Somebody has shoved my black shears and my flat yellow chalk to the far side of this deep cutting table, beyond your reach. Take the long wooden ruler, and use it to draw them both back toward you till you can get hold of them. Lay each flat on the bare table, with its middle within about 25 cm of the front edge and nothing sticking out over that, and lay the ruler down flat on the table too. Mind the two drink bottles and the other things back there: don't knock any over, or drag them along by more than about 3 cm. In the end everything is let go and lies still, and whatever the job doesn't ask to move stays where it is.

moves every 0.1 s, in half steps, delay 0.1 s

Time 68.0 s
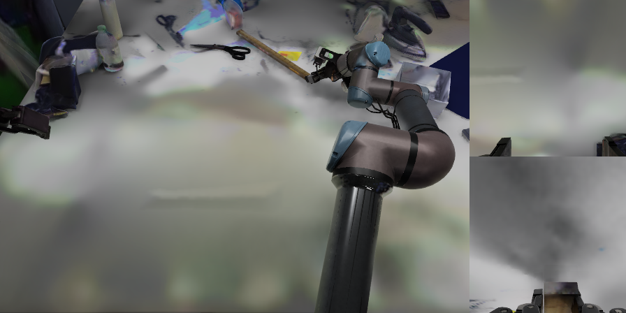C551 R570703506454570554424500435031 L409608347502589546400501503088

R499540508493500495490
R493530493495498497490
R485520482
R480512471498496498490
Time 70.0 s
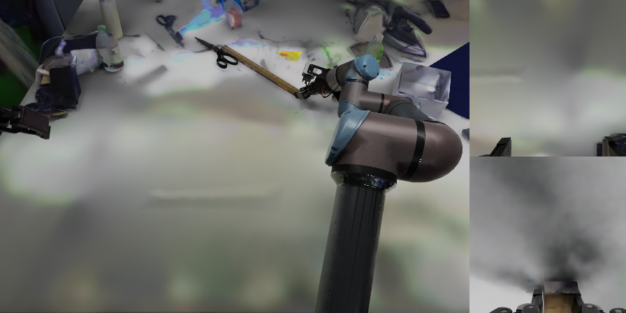C551 R559708491451573548429500429031 L409608347502589546400501503088

R468500533
R467500537
R467500537
R471500535
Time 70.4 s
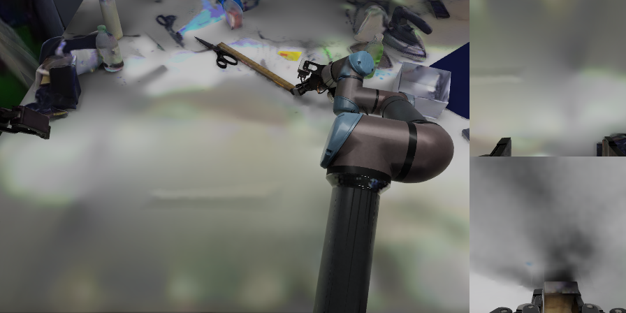C551 R555708494451572548430500429031 L409608347502589546400501503088

R469500535
R468500533
R466500533
R464500533
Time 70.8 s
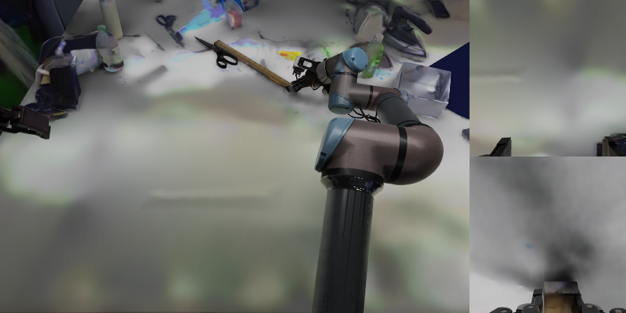C551 R552708499451572548430500429031 L409608347502589546400501503088

R465500535
R465500535
R464500533
R464500533
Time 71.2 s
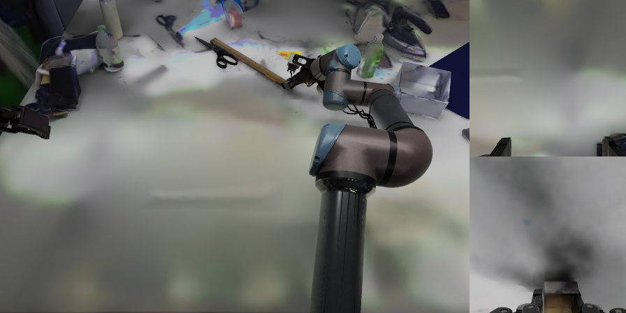C551 R548708503451573548430500429031 L409608347502589546400501503088

R464502533
R464502533
R466502531
R468502515500494500490
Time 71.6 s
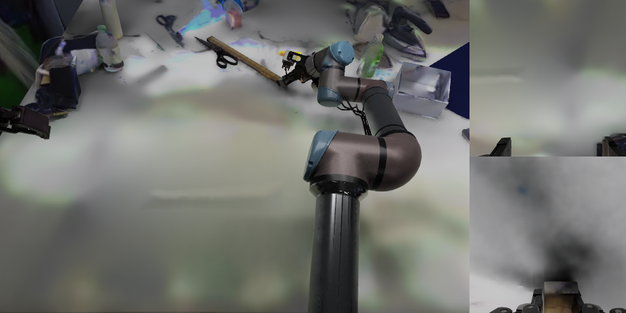C551 R543708507451573548430500429031 L409608347502589546400501503088

R468504501500488500490
R465504485500484500490
R464502475500478500490
R466502475500480500490
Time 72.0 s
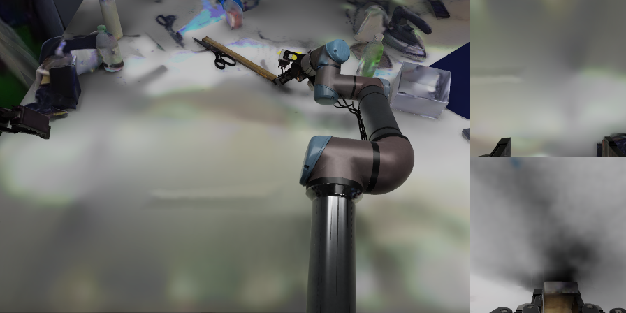C551 R540708508449573547432500426031 L409608347502589546400501503088

R467498470500480500490
R467492468500478500490
R472492472500480500490
R471492470500480500490
